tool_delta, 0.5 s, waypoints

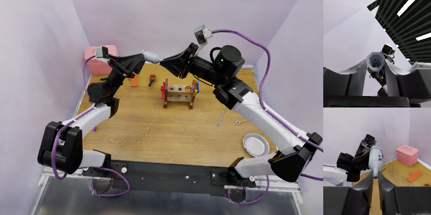R 17 393 443, -89 -17 43, 39 22 89, 11. L -66 401 473, 57 -66 48, -27 -71 -65, 37. Camera 843, 1 84 54, 100 -2 0

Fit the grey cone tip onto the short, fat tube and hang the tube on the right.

R501505499487500578489 L498498500500499500463
